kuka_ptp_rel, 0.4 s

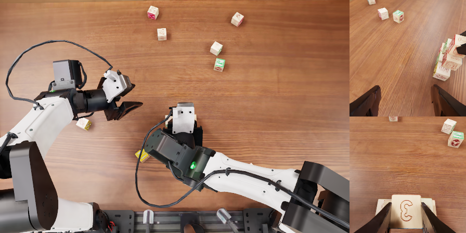R joints 61 98 47 -4 45 44, 281 16 85, 81 2 -58, 3 -100 1, 30. L joints 6 96 51 -23 56 62, 344 148 107, 31 -80 -51, -93 -37 2, 59. Camera 64 30 787, 30 1 -95, -1 -100 -1

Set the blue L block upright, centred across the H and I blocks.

R: PTP_REL {A1 -0.30, A2 -8.36, A3 2.40, A4 -8.95, A5 -0.84, A6 -1.35}
R: GRIP(0.0)
L: PTP_REL {A1 -2.04, A2 -1.63, A3 -0.50, A4 -0.61, A5 -1.84, A6 -1.11}
L: GRIP(67.2)
